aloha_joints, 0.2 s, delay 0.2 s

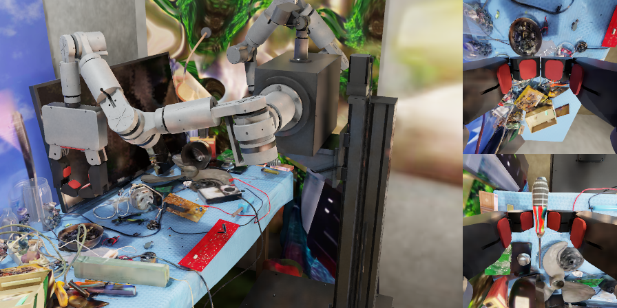R joints 53 110 80 105 -151 -51 -18, 228 -347 84, -13 0 -99, 1 100 0, 3. L joints -165 -82 124 -61 -43 124 57, 525 410 191, 0 0 -100, -100 0 0, 0. Camera -420 1593 866, 35 -87 -34, -93 -37 0
[-2.884, -1.433, 2.160, -1.066, -0.755, 2.167, 0.994, 0.00, 0.927, 1.914, 1.399, 1.830, -2.642, -0.892, -0.316, 0.03]

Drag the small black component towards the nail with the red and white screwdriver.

[-2.884, -1.433, 2.160, -1.066, -0.755, 2.167, 0.994, 0.00, 0.918, 1.895, 1.424, 1.853, -2.663, -0.830, -0.303, 0.00]
